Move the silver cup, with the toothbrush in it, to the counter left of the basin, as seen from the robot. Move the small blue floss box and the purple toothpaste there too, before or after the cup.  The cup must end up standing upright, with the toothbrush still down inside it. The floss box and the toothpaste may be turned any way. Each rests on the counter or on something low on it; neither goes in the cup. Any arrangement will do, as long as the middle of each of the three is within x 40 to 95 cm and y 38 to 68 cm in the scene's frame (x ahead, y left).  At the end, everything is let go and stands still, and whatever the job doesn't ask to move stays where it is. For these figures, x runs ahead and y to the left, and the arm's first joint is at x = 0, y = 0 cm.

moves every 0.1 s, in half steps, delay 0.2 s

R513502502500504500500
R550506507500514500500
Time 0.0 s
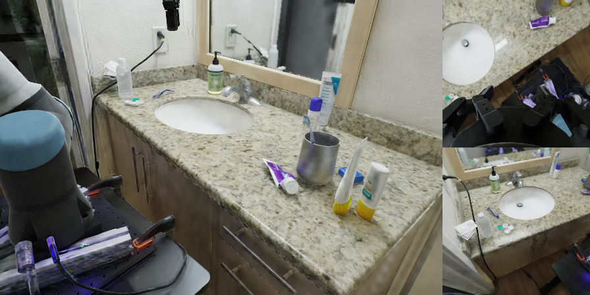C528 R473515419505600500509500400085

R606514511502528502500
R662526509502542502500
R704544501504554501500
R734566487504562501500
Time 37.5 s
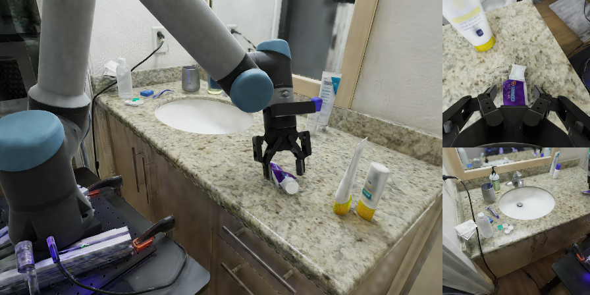C528 R539590387512589456404500472072

R500502500500500500460
R500500500500500502460
R498500500500500500460
R500500500500500500460
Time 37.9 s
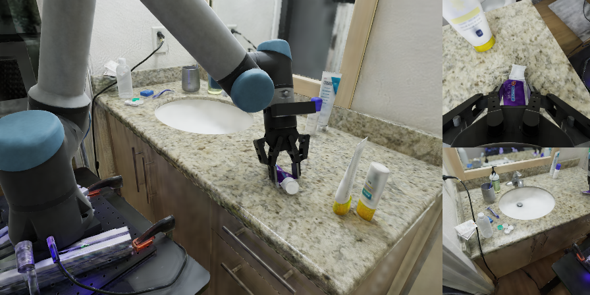C528 R539590387512589456404500473046

hold
hold
hold
hold
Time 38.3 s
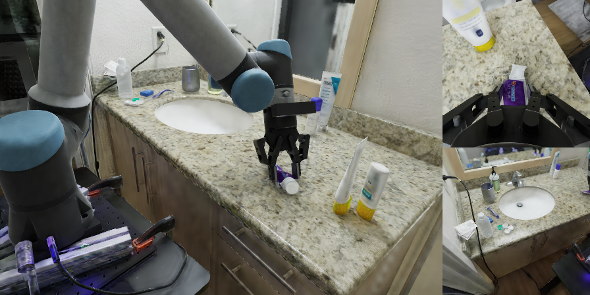C528 R539590387512589456404500473046

R498488500
R500476500
R500466500
R502464500
R502462500
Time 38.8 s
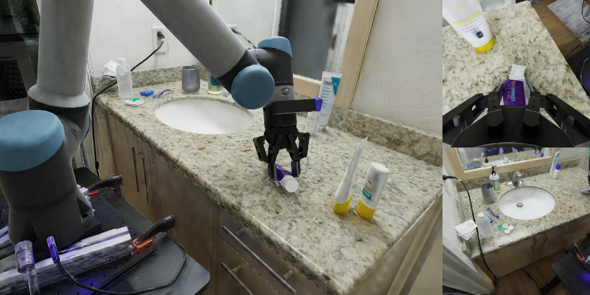C528 R539588387511589456404499473046

R504460501
R504464501
R504476501
R502486500
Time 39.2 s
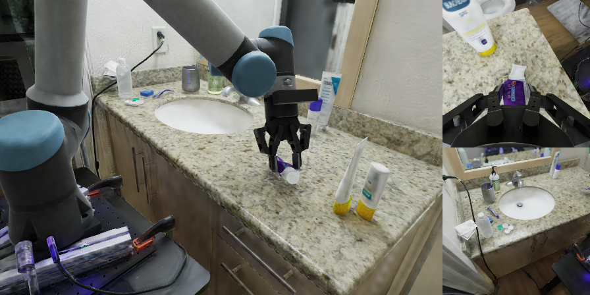C528 R539582387511589456404499473046

R504492499
R504492499
R502492502
R502494502
R502496500
hold
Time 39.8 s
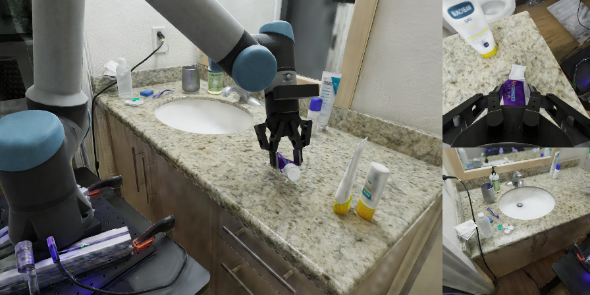C528 R539581387512589456404499473046

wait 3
R501498508500496500490
R505494530502488502490
R507490562505474503490
R510486596507460507490
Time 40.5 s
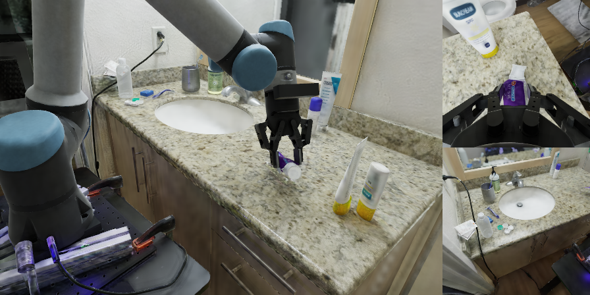C528 R539580388512589456404499472046

R506484629508446509490
R500480657508434509490
R489476683508424509490
R475472704508416509490
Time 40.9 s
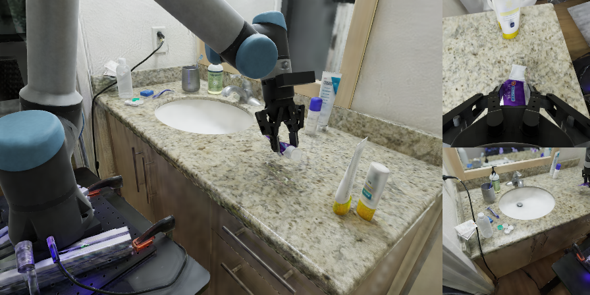C528 R541576409521592466418498443046

R458466721508408509490
R435464732507402507490
R413458736505398505490
R391456736505396503490
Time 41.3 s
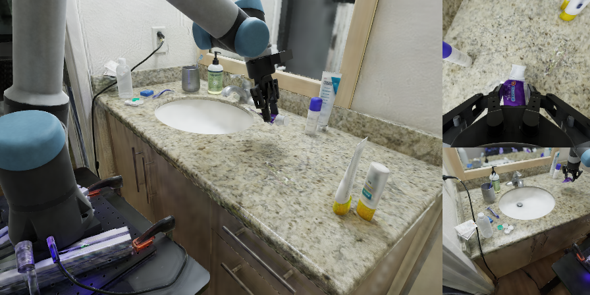C528 R534570448531594486461499408046

R371452729504396501490
R355452718506396499490
R342450700506400497490
R334452681505404495490
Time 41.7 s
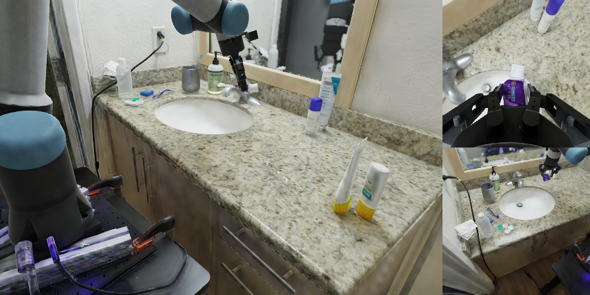C528 R513560489532594510525502403046

R332454659505412493490
R340460633505422493490
R355464608505432493490
R377472584505446495490
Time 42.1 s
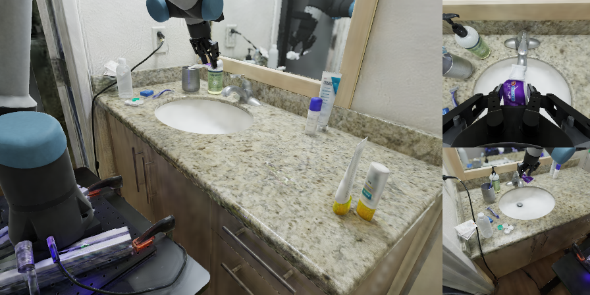C528 R484550519524592530574503432046

R405480560503460495490
R440490538502476498490
R473500517500488500490
R493506505
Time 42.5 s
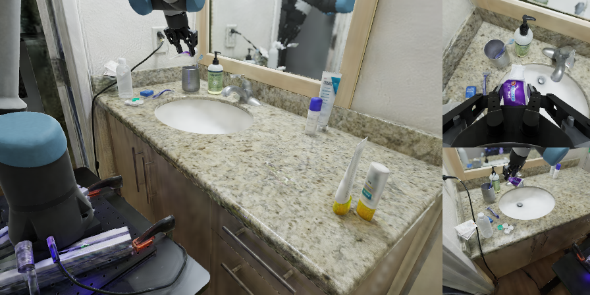C528 R465545531518590539590501456046

R498508500
R498508500
R498508500
R498508500
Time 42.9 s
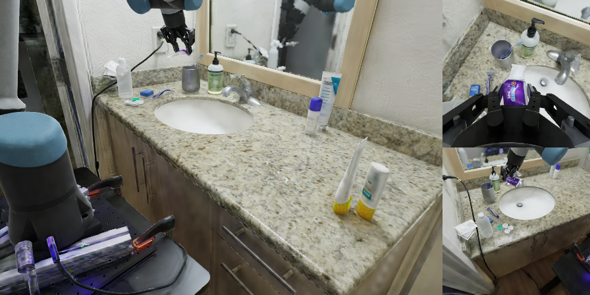C528 R465545531517590539590502457046

R500506500
R500504500
hold
hold
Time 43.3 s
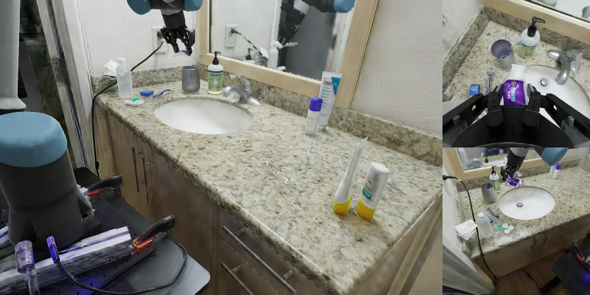C528 R465545531517591539590502457046

hold
R501500506
R504498524500498500490
R509494551502496498490
R515490579502494498490
R517488601502492498490
R518490617500492500490
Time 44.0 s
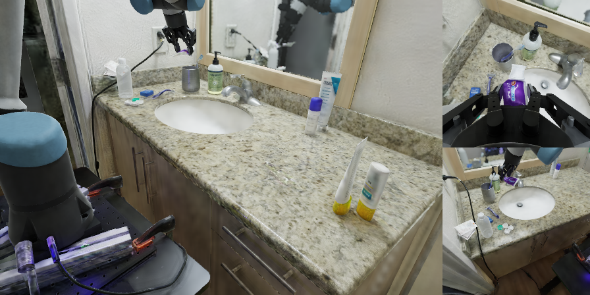C528 R466545539517590540591501459046

R515496627502490500490
R513502634502490500490
R507508635502488498490
R502514632502488498490
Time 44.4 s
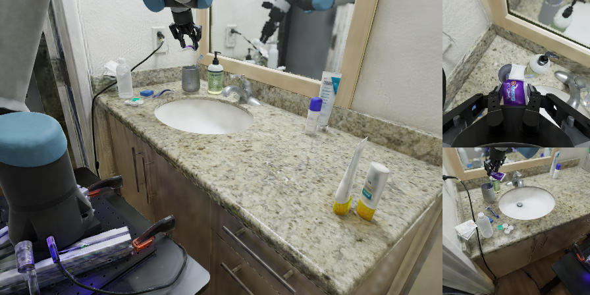C528 R469544561514590541593501464046

R494520623502488498490
R490528612502490498490
R486530600502490498490
R483532586502490498490
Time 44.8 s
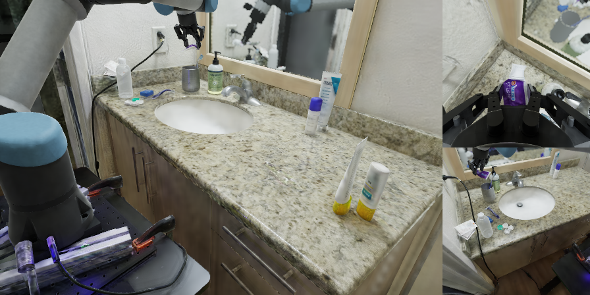C528 R469547584513590543596501471046

R482530570502492500490
R482528554502494500490
R485524539500494500490
R488516523
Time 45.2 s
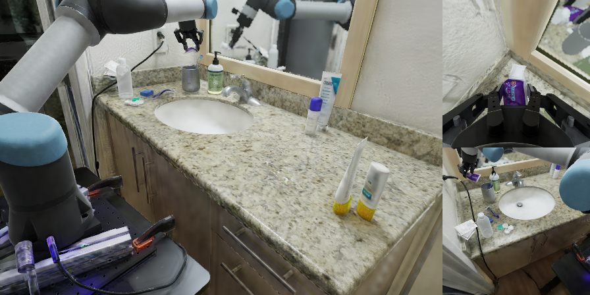C528 R466553597511589544597500476046

R494506511
R496502503
hold
hold
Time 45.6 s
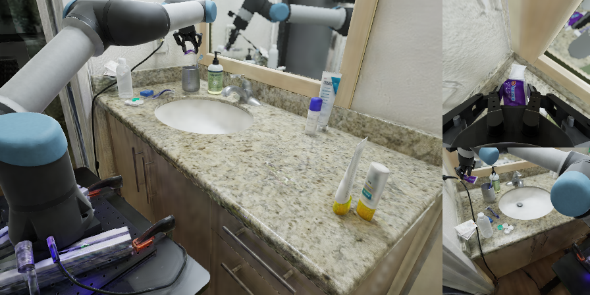C528 R465555600510589544597500478046

R498496500
R498496500
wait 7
R499508504
R496520509
R494526509
R494532509
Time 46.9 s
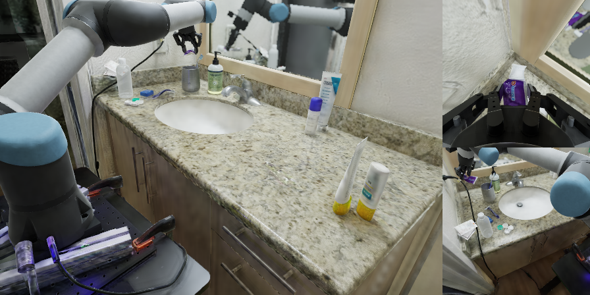C528 R465556601510589544597500478046

R494536509
R496538509
R496538509
R496542509
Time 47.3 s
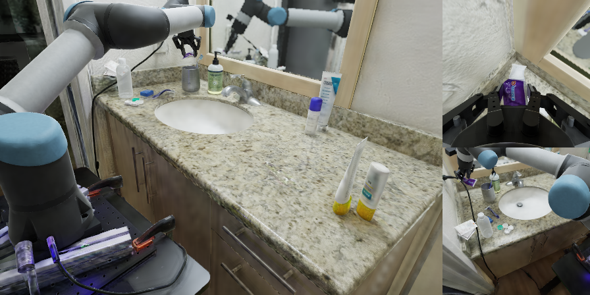C528 R463560602510589545597500478046

R495542507
R497542507
R497544505
R497544505
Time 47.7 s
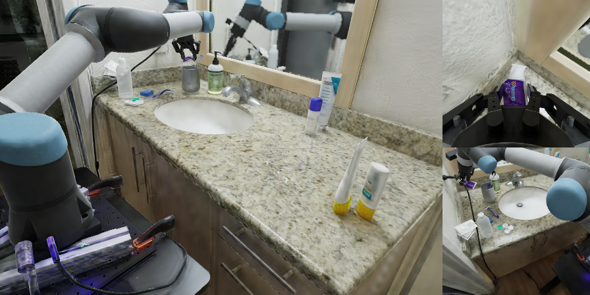C528 R463565604510589545597500478046

R497544505
R497544505
R496546503
R498546502
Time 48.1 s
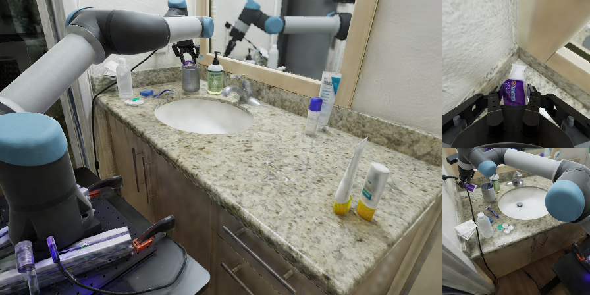C528 R462570605510589545597500478046

R498548502
R498546502
R498546500
R500546500
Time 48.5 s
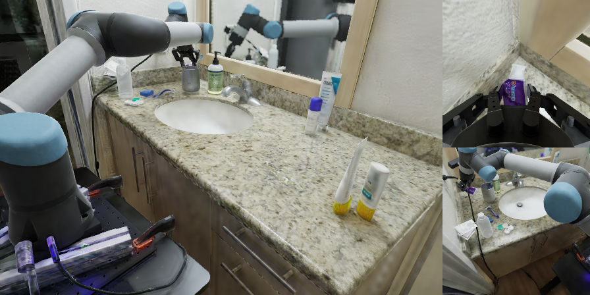C528 R462575605510589545597500478046

R500546500
R500546500
R498548500
R498546500
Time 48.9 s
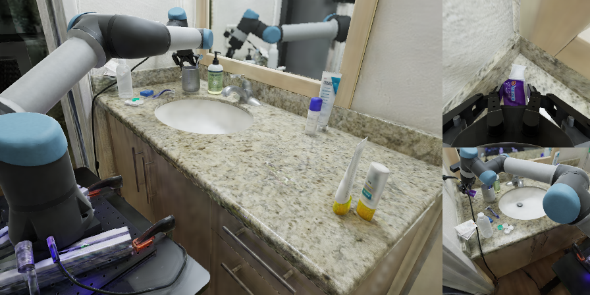C528 R462580606510589545597500478046

R500546498
R500548498
R500544498
R502534498
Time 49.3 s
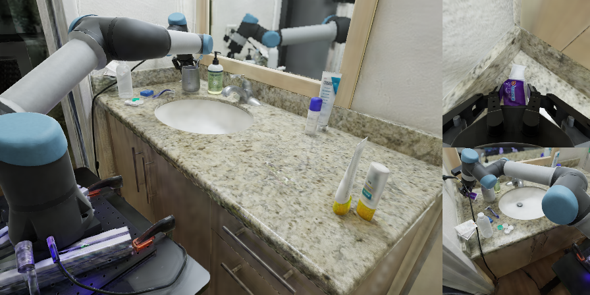C528 R461585606510589545597500478046

R502524498498500500517
R502520498498500500517
R502516500500500500517
R502514498500500500514
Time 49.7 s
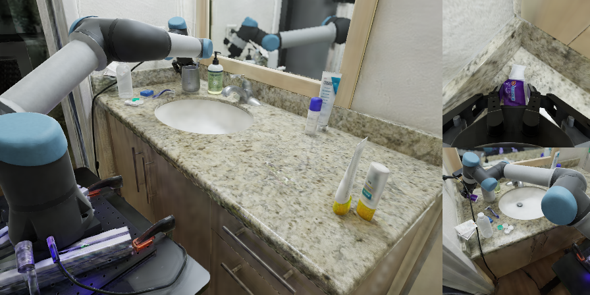C528 R461588606510589545597500478048

R502514498
R502506498
R502502500
hold
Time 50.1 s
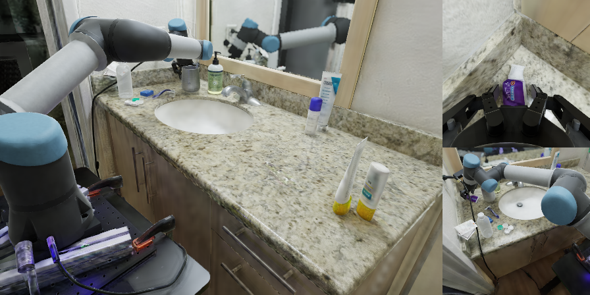C528 R461590605510589545597500478063

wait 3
R500490500
R500478500
R500466500
R500458502
R500454502
R500456502
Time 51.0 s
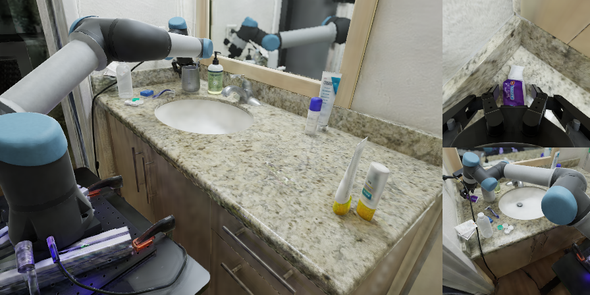C528 R461587605510589544597500478063

R508458501
R516460499
R520462498
R522462498
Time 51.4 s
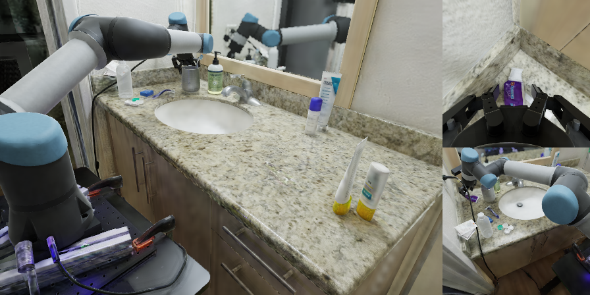C528 R463583605510589544597500478063

R524462498
R526462497
R516470497
R506476501
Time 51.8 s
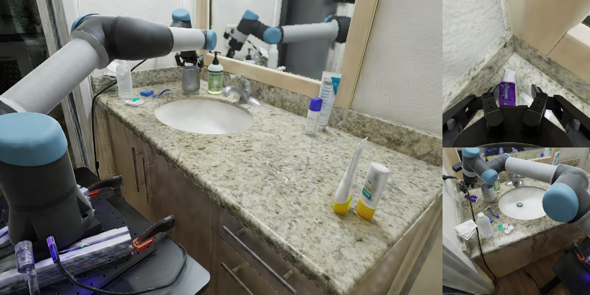C528 R467580604510589544597500478063

R500480500
R500482502
R498488500
R498486502
